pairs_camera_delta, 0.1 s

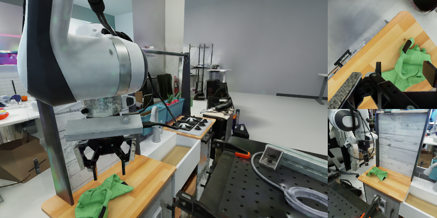R -140 169 418, 0 96 27, -95 8 -29, 61. Camera 549, 0 -96 -27

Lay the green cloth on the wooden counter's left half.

done
